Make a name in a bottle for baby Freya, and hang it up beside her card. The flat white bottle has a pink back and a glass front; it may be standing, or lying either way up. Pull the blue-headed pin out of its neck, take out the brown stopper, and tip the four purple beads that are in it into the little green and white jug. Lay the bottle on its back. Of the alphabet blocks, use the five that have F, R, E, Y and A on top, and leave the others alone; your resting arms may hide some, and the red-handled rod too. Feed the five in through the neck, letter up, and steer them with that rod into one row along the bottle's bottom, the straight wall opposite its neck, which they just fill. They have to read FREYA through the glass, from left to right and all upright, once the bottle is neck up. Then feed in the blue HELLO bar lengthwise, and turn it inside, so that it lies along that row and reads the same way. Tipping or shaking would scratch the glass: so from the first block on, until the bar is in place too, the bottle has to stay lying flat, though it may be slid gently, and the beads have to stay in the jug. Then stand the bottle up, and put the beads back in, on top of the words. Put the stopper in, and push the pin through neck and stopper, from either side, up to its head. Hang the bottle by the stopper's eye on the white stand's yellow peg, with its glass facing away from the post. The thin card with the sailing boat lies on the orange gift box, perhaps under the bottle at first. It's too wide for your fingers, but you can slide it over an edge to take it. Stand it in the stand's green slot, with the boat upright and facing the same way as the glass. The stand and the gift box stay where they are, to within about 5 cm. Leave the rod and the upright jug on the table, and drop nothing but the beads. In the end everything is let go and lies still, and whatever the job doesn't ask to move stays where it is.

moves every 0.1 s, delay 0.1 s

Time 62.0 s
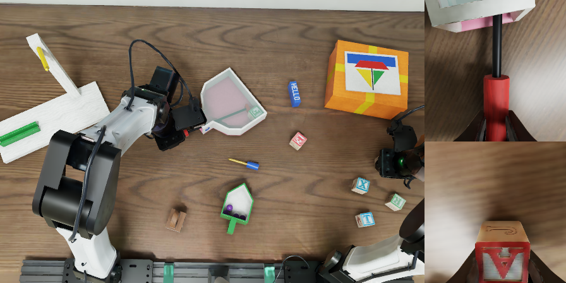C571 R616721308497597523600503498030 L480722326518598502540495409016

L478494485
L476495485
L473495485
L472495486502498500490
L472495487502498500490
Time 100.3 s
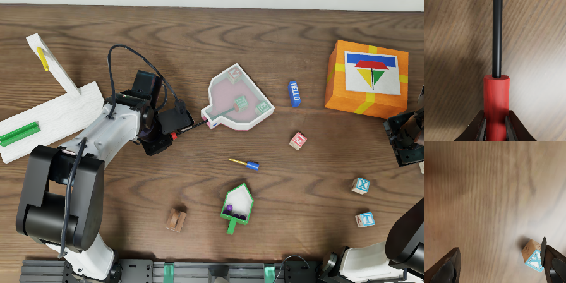C571 R619698311522597506521501402060 L477719325519598505543496410016

R569528497499504503500 L522504512499498500490
R559532498499504503500 L519504512499499501490
R531531498498501504500 L511505509
R512529499499499504500 L505505505
R500520502499498504500 L499505502
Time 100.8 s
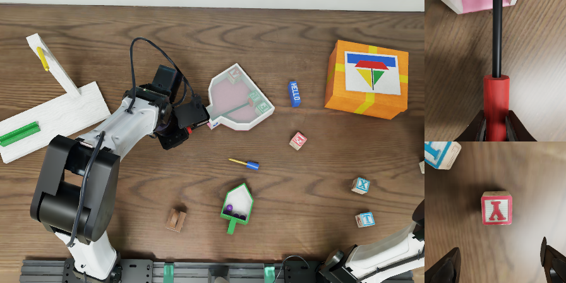C571 R640707308523597503514500401060 L484719328520598505543496410016

R496517500498498505500 L499505502
R495516499498499505500 L499505502
R496516499498499505500 L499505502
R496516499498499505500 L499504502
R496515500498499505500 L499502501
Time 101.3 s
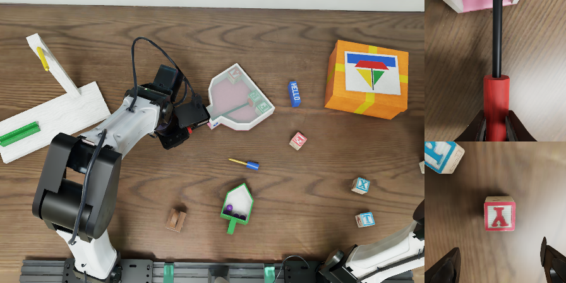C571 R640708308523597504515500401060 L484720328519598504543495410016

R497513500499500504500
R498508500
R499503500
hold
hold
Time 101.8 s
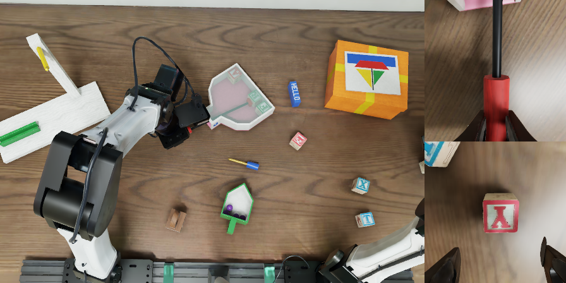C571 R639711308520598503515500401060 L484720329519598504544496410016

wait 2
R501504500 L492498499501498499490
R502508500 L484497497501495498490
R503516499 L486497495501492498490
R504522498 L489497493501489499490
R504525497 L495494493502488499490
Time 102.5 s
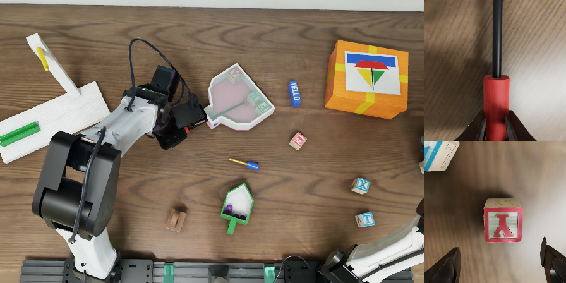C571 R641715309520598504514501401060 L482721328518598504548495413016

R503526496499501501500 L496493494503487499490
R502519497 L497494494502488500490
R502512499 L498495492501490500490
R502504500 L504496498501494500490
L508497505500497500490
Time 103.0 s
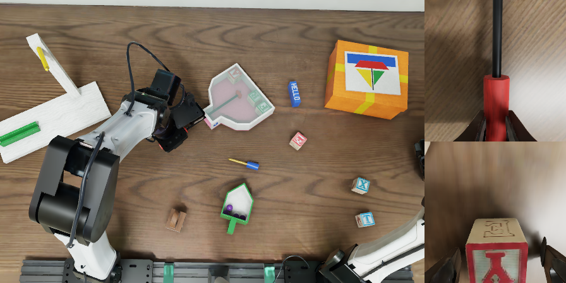C571 R642723308519598503513500401060 L482721327518598506560495420016

L514497509501503499490
L518497512501507499490
L510500508500511498490
L501500507499514497490
R501500501500500500460 L497500508499514497490
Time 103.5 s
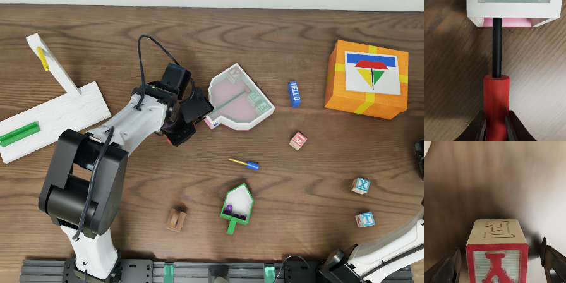C571 R642723308519598503513500401060 L487720331518598506554495416016

R501500501500500500460 L496500511500512497490
R500500499499500500461 L496500509501508499490
R500500499499500500471 L497501504501505501490
R500500499499500500471 L497500501500503501490
R500500499499500500471 L497501500
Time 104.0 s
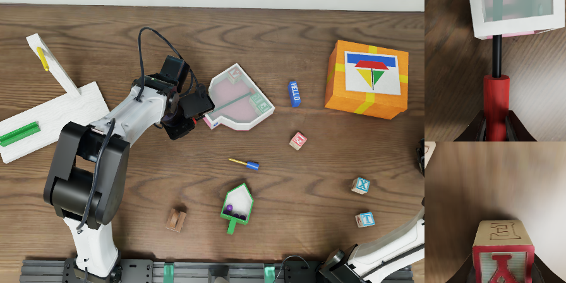C571 R642723308519598504513501401030 L487720335519598505547496412016

L497501500
L496501500
L496501499
L497501499
L498499494501493500490
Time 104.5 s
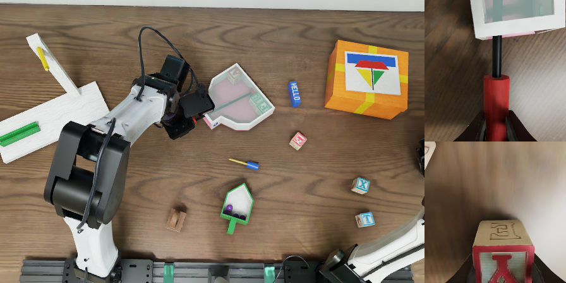C571 R642723308519598504513501401030 L487720335519598505546496411016

L499498489502485500490
L503498482501485499490
L509492480502488498490
L503489483502492497490
L492490485502494496490
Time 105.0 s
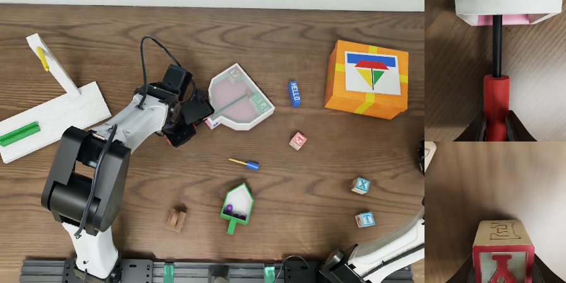C571 R642723308520598503513501401030 L487721329518598506555495417016

L486492485502498497490
L484492484502501497490
L479493485502504497490
L475493485501507497490
L472494490502508498490
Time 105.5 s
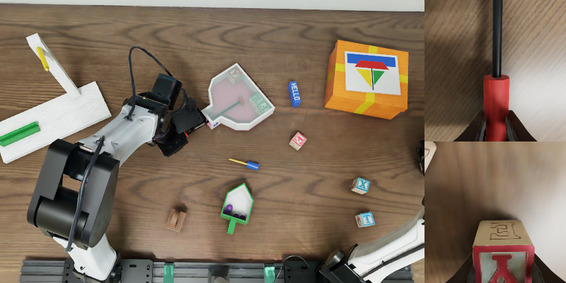C571 R642723308520598503513501401030 L479721324518598505554495416016

L473495491502509499490
L475496493501507499490
L477495494501505499490
L486495495501503498490
L495495494501502497490
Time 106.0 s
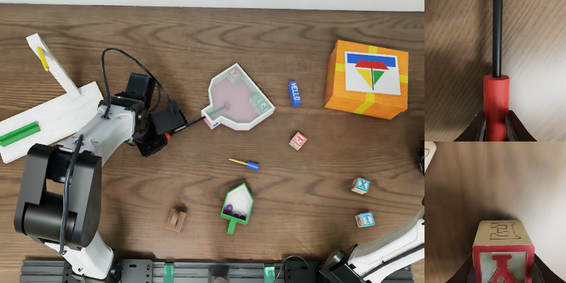C571 R642723308520598503513501401030 L468721325516599505548496413016

L501494493501502497490
L501494493501500497490
L501494493501500497490
L501494493501499497490
L501495496
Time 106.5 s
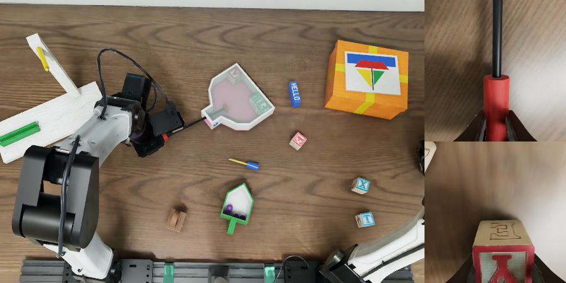C571 R642723308520598503513501401030 L468721323517598505546496412016

L501498497
L500500498
hold
hold
hold
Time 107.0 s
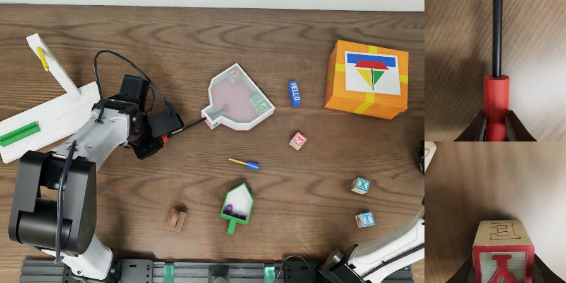C571 R642723308520598503513501401030 L469720323519598505547496412016

hold
R499483503501501499490 L492500494500501500490
R499466507502501498490 L484500488500503500490
R497448509503502496490 L477500484501503500490
R497433511506503493490 L477499484501504500490
R477427510506501491490 L477500482501505500490
R460430508506500491490 L477500482501505500490
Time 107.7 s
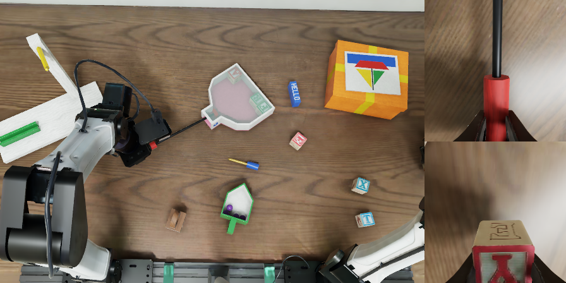C571 R638710306518598497513495401030 L460720317519598506548496412016

R445436509506498492490 L474501482500501501490
R439443509507499493490 L473501483500497502490
R435448510508499494490 L478502479500494503490
R433450513510500494490 L483502475501491503490
R430456513510500495490 L488502469499490503490
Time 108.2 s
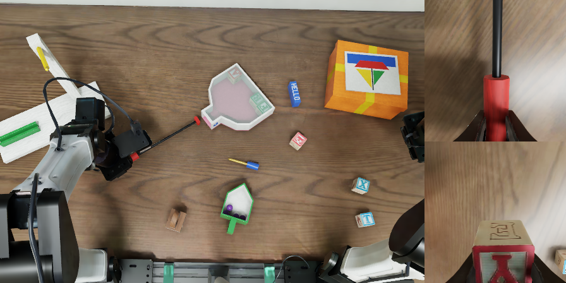C571 R611688311525597502522497403030 L450720307519598507553496416016

R428460514511500496490 L489502467498488503490
R427468516510499496490 L491503467498487503490
R425475516509499497490 L491503467498487503490
R424481515509499498490 L493503469499491502490
R423484515509499498490 L496502471500494501490
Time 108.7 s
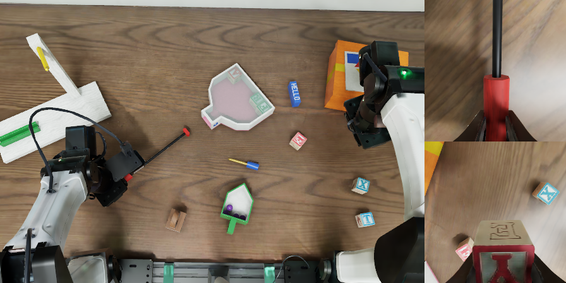C571 R578679317528596510534500406030 L448719294517598510565497424016

R422492514508498499490 L492502478499496500490
R421497514507498499490 L488502484499495499490
R421502512506498499490 L491502493
R421506512506497499490 L497502497
R422512511506497499490 L501502498
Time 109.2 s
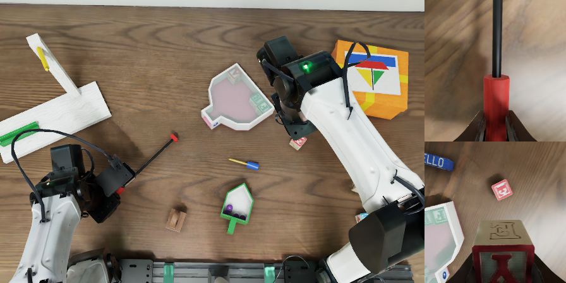C571 R543680323529594518547502412030 L445719288516598513571497429016

R423515510506496500490 L501502498
R425520509505496500490 L501502498
R425523509504496501490 L501502498
R430528508503496501490 L501502499
R435531506503496501490 L501502499
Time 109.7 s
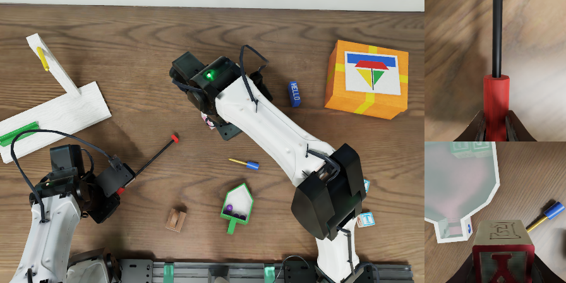C571 R511692327528593523557503418030 L445719288517598512570497428016

R443533505502496501490 L501502499
R447533505502496502490
R455530508503496503490
R462527510503496503490
R481524511502499502490
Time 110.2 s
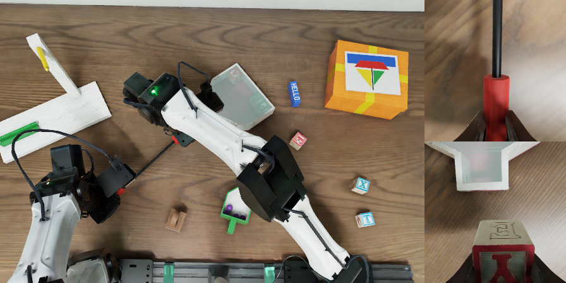C571 R491709330528593525563502422030 L445720287517598511570496428016

R497523511501500501490
R506516510
R511513507500501499490
R512509506
R509506506
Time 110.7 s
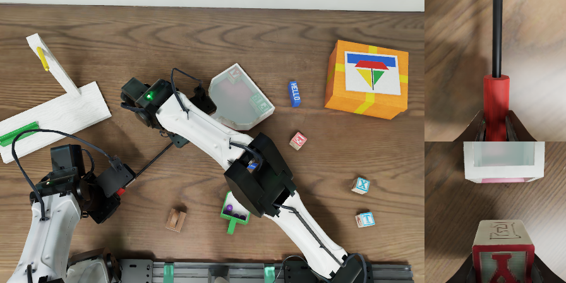C571 R490716332527593525562503422030 L445720287517598511570496428016

R506504503
R505503501
R504501502
R503499502
R503499503
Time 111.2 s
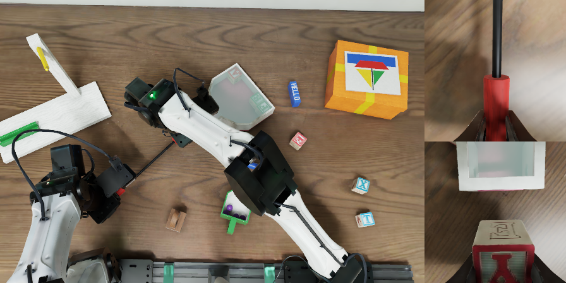C571 R491718333528593525562502422030 L445720287517598511570496428016

R503499503
R503498502
R501496502
R499495501
R498494501
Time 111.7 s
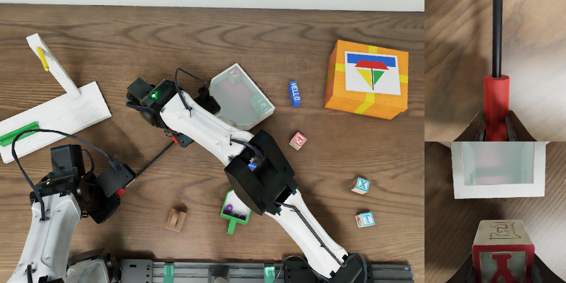C571 R492719333529593524562501422030 L445720287517598511570496428016

R498494501
R498494501
R499494501
R497495501500500503490
R495495501499499504490
R499499503498499503490
R503503504497500502490
R504505503496500501490
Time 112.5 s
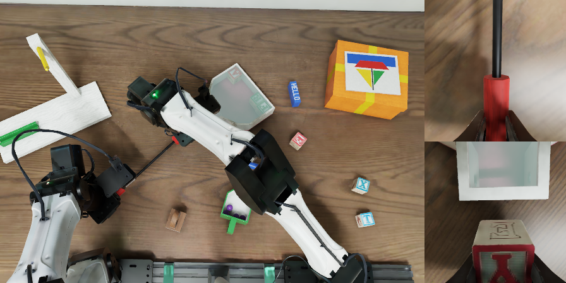C571 R493719334528593524563502422030 L445720287517598511570496428016

R503507501496500501490
R499506499497500501490
R497506498497500501490
R496506497
R496506498
R496506498
R496506498
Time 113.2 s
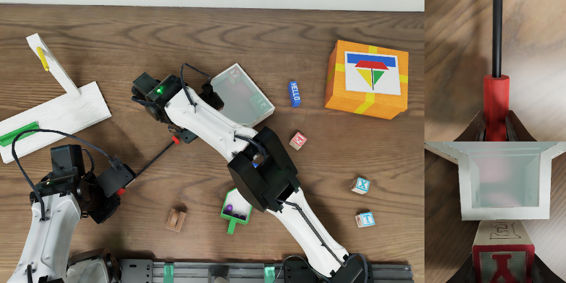C571 R494719335528593524563501422030 L445720287517598511570496428016

R496507498
R499508498
R501509497
R502508497
R501504498
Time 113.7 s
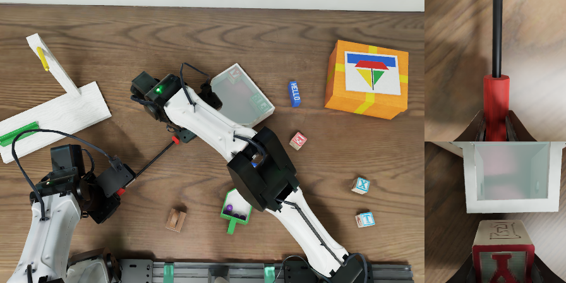C571 R493720335526594522562501422030 L445720287517598511570496428016

hold
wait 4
R504505498499500499490
R508510495498499498490
R507510497499499499490
R506508499
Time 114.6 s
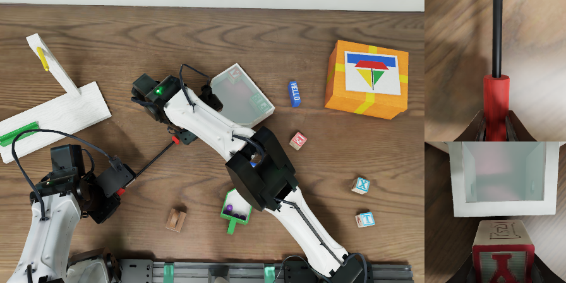C571 R494722334528594520563498422030 L445720287517598511570496428016

R503501502
R503500502
R502500502
R502500501
R502500501
R502500501
